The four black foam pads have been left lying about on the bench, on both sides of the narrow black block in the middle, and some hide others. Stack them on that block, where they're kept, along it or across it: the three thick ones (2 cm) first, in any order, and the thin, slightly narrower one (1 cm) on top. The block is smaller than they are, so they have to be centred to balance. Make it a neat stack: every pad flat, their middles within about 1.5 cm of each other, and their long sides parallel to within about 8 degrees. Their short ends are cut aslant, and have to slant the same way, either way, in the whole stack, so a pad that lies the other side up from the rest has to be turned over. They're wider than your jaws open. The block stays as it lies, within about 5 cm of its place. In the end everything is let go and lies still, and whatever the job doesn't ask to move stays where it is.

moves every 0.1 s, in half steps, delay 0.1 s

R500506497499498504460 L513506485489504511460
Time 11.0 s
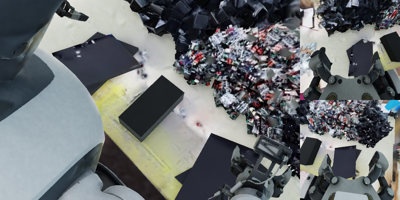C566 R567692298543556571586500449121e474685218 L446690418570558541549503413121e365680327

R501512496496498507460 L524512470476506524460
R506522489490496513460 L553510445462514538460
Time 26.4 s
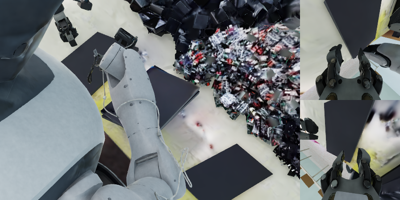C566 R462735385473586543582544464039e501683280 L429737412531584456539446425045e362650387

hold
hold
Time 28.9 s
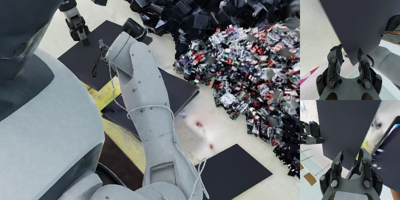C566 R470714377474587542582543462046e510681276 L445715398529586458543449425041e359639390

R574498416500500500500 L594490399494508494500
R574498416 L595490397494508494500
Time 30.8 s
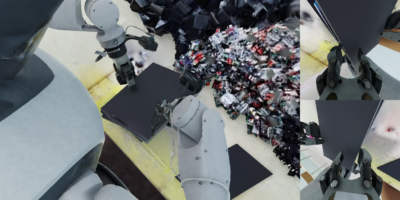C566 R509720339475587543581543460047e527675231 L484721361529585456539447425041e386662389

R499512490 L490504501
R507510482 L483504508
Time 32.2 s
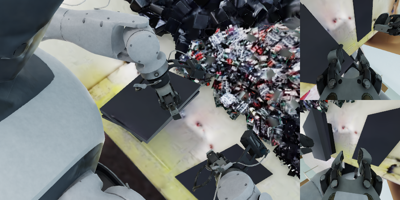C566 R546722303496582557562547437045e519651193 L519712332539584462521452415039e420666381

R573540414501530501500 L598504417507506490500e591506427
R575538417503530500500 L595508417509508492500e587500417
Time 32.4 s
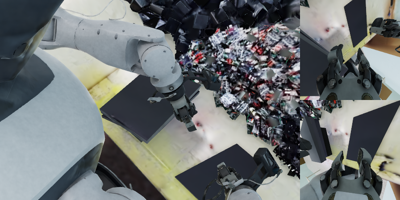C566 R552724296500581558557548433045e515650191 L527712326541583463518453414039e427666377

R558542434503524500500 L574548433504506493500
R544546448503518500500 L555586451503504494500
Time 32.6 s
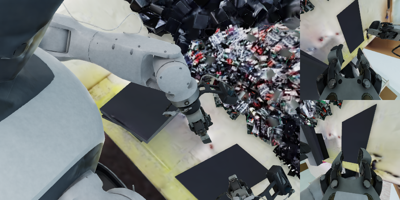C566 R561729287508580559549549428045e509652189 L540714316544583465513456411039e438667367

R520540475501508501500 L520616477
R506536492 L500614489
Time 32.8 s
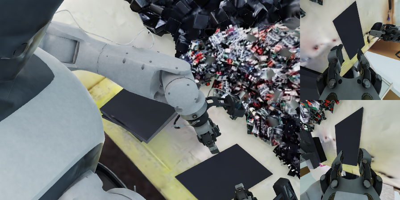C566 R565733282510580559545549426045e508653189 L545723312546582465510456411039e441668361

R500524500 L493590501
R500518500 L493562499
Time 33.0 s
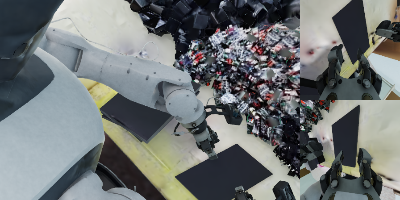C566 R565736282511580559545549426045e508654189 L545734311545582465511456411039e441669357

R500508500 L499526499
L496510499
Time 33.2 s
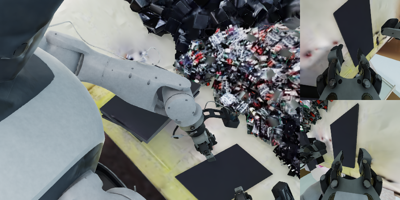C566 R565738282511580559545549425045e508655190 L545739312545582466511457411039e442670355

hold
hold
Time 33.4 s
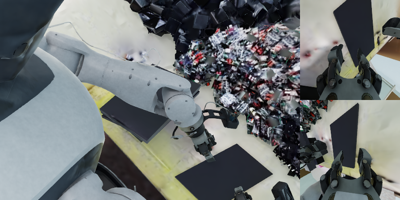C566 R565738282510580559545549425045e508655190 L545739311545583466511457411039e442670355

R499520501500500500492 L500518494
R499538504500500500492 L501536493
R494540508500502500495 L501540487
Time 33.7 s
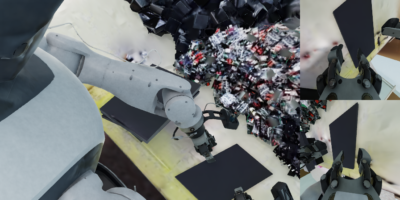C566 R565740282511580559545549426040e508656191 L545741311545582465511456411039e442670354

R493532516 L504534482
R489516520 L509518477
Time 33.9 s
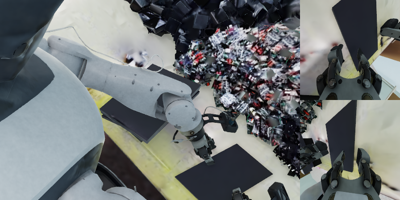C566 R565744283511580559545549425037e508658192 L546745310545582465511456411039e443670351

R490504521 L507506479
R491496520 L504502484
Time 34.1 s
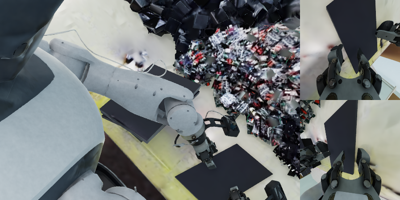C566 R564746284511580559544549425037e508659193 L547746307545582465511456411039e445669348

R490496518 L504500487
R490496515 L503500489
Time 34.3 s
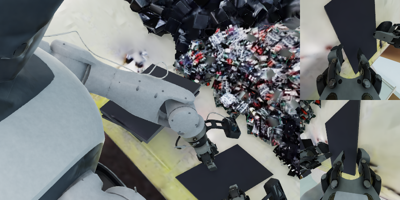C566 R564746285512580558544548424037e508660193 L547746306545583466512457411039e446669347

R490496513 L500500492
R490476513 L499480490
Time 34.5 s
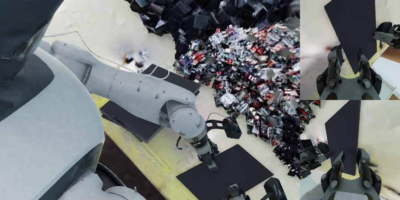C566 R564746285513581558544548424038e508660193 L548746306545583466512457410040e446668347

R490458513 L499462490
R493426510 L503426486
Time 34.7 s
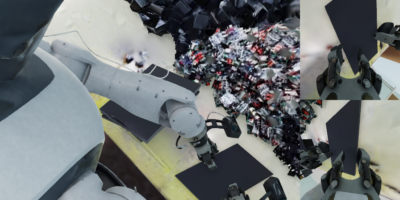C566 R563743286512580558544548424038e508659192 L547745307544583467513458410040e446669348

R493402510 L504400484
R491386514 L504380487
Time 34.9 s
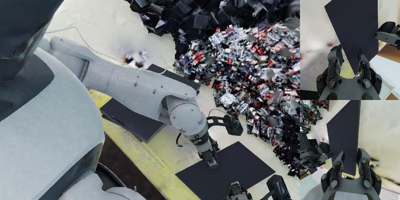C566 R563736286512581558543548424038e507656190 L547738307544584467513458410040e445668351

R487380515 L500374489
R464394538503492500500 L476386507497498497500
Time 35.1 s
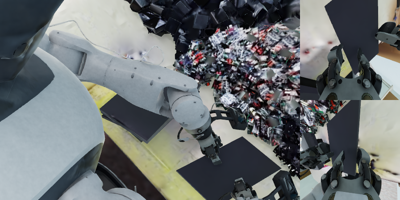C566 R563724287512581558543548424038e507653188 L547727307544584468514458410040e445667355

R444408560503488500500 L453402527497494497500
R423442582503484500500 L430440546497494497500
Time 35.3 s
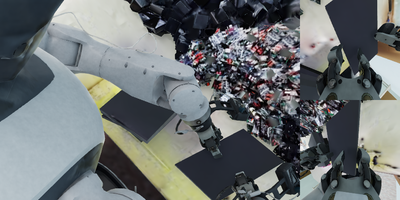C566 R560715290511581558544548424038e507652188 L544716310545584469516458411040e442667361

R415468593504482499500 L419466558499492496500
R403486596504480501500 L409488559497490497500
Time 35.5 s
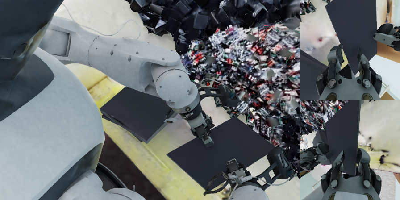C566 R553710298510581558547548426038e510651189 L536711318547584471519458411041e435668368

R406490596504480501500 L409492559496490499500
R405490597504480501500 L409494559497490500500
